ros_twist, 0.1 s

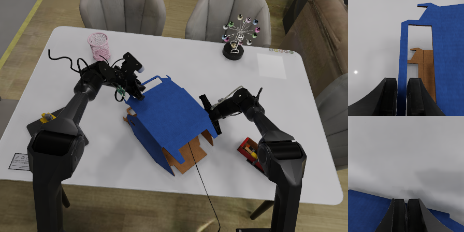R 464 -100 20, 2 61 -79, -82 -44 -36, 0. L 539 132 118, 43 -49 -76, -75 -66 -1, 9. Camera 6 47 814, 51 -6 -86, 3 -100 9

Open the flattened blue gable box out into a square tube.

right_twist: {linear: {x: 0.026, y: -0.058, z: 0.062}, angular: {x: -0.01, y: -0.14, z: -0.05}}
right_gripper: {position: 0.000}
left_twist: {linear: {x: -0.001, y: -0.001, z: -0.004}, angular: {x: 0.00, y: 0.00, z: 0.00}}
left_gripper: {position: 0.003}
